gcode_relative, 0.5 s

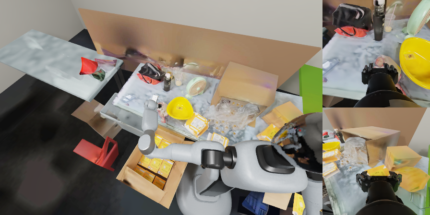R 296 -466 173, 74 30 -60, 37 -93 -1, 102. L 550 541 65, 58 -11 -81, -26 -97 -5, 51. Camera -168 447 1224, 51 4 -86, 9 -100 0

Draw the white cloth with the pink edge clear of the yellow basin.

T2 G91 G1 X21.6 Y-1.6 Z-10.3 A0.3 B0.2 C-0.5 S49.7
